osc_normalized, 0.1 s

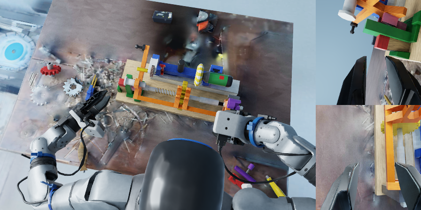R 209 -74 140, 23 61 -76, 96 -4 26, 43. L 248 238 81, 82 -57 -2, -19 -24 -95, 22. Camera -1 41 859, 31 6 -95, 19 -98 0

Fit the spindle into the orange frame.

[0.000, 0.000, 0.000, 0.000, 0.000, 0.000, -0.04, 0.010, 0.048, 0.011, -0.072, 0.023, 0.078, 0.33]
